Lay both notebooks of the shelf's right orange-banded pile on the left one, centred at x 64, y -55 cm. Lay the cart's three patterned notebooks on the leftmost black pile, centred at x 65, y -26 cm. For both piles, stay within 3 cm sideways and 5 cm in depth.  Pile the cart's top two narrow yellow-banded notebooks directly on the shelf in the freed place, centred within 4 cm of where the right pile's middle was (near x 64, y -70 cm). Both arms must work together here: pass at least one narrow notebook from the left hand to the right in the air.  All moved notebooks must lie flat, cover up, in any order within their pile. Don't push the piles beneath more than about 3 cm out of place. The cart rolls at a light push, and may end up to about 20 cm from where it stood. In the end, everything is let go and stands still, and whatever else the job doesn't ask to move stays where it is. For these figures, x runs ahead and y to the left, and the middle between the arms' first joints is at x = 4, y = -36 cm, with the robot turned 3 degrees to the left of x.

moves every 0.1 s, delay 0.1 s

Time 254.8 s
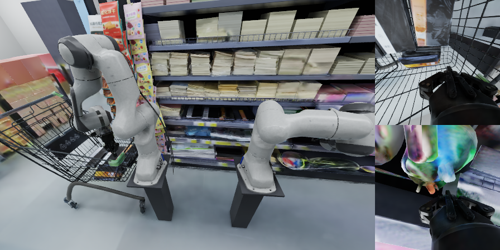C536 R732656477518531593404526510000e668596355 L367676407519592465593472476001e407515402

hold
hold
hold
hold
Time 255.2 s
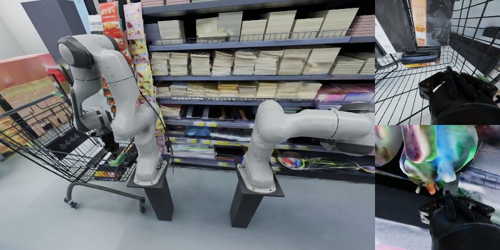C536 R733656478517531593403524510000e668596356 L367676407519592465593472476001e407515402

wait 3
R497501499
R496501499
R494500499
R493500500
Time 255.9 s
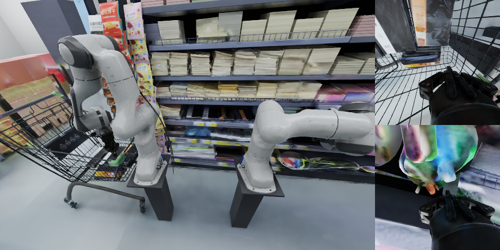C536 R732656478517531593404525510000e668596356 L367676407519592465593472476001e407515402

R492500500
R491499500
R492499499
R493499499
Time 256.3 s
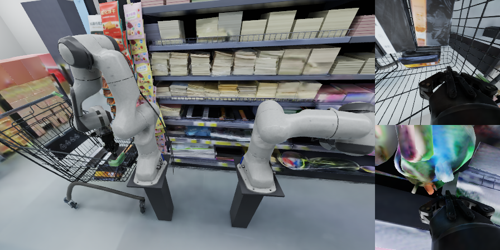C536 R731656478517531593403524509000e668596356 L367676407519592465593472476001e407515402

R492499499
R491499500
R490499500
R489499501
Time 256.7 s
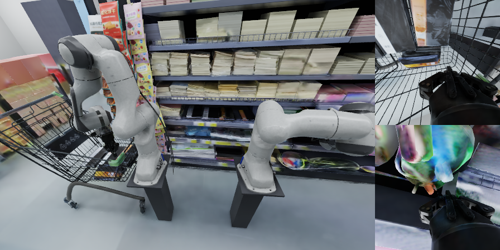C536 R731656478517532593403524510000e668596355 L367676407519592465593472476001e407515402

R488499501
R487499501
R486499501
R485498502
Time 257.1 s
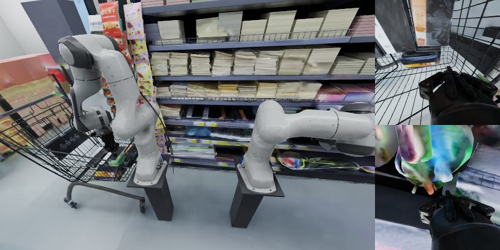C536 R731656478518532593403523510000e668596354 L367676407519592465593472476001e407515402

R484499502
R483498502
R482498503
R481498503
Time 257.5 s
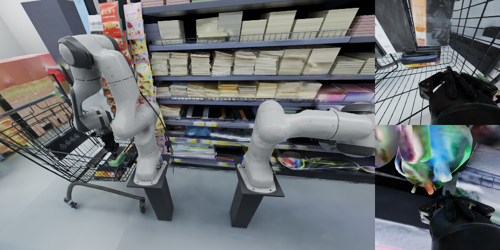C536 R731656478518532593403523511000e668596353 L367676407519592465593472476001e407515402

R481499503
R481499504
R481499504
R480499505
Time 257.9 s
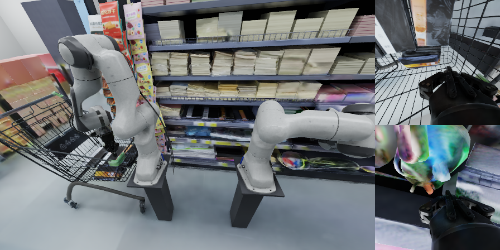C536 R730656477518532593403523511000e668595352 L367676407519592465593472476001e407515402

R480499505
R480499505
R481499505
R481499505
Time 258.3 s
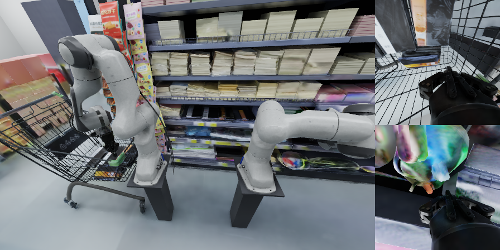C536 R730656477519532593403523511000e668595352 L367676407519592465593472476001e407515402

R482499505
R482499505
R482499505
R483499506
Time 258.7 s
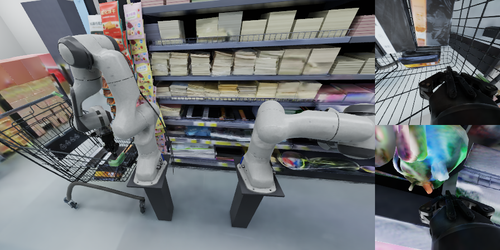C536 R729656477519533593404525511000e667595350 L367676407519592465593472476001e407515402

R485499506
R488500506
R491500506
R494500505
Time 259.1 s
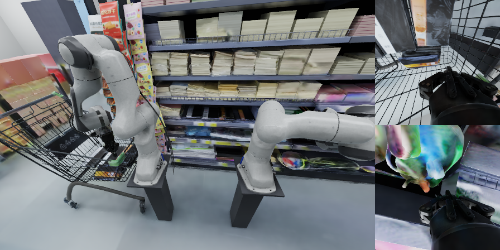C536 R726656478518532593404525510000e667596349 L367676407519592465593472476001e407515402

R496500504
R497501503
R498501503
R498501503
R498501503
R498501503
R498501503
R498501503
R498500503
R498501503
R498501503
R497501503
R496501503
R495501503
R495501504
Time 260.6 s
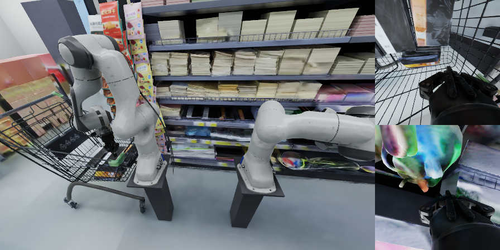C536 R726656478518532593404525510000e667596349 L367676407519592465593472476001e407515402

R494501504
R495501503
R495501503
R495501502
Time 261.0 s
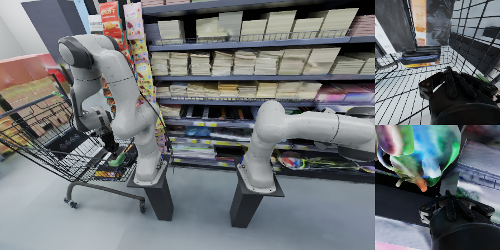C536 R725656478518532593404525510000e667596348 L367676407519592465593472476001e407515402

R496501502
R496501502
R497501502
R498501502
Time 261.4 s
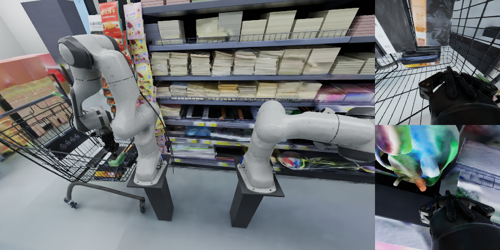C536 R724656478517532593404525510000e666596347 L367676407519592465593472476001e407515402

R498501502
R498501502
R498501502
R498501502
R499501502
R499501502
R499501502
R499501502
R499501502
R501501498
R504500494
R505499488
R506497483
R504493473498501499500
R502489463497502497500
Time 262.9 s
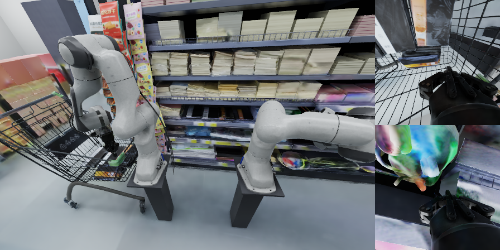C536 R724656477517531593404525510000e666596345 L367676407519592465593472476001e407515402

R500484456494503495500
R499482452492504494500
R496481451488506494500
R493481450486507493500
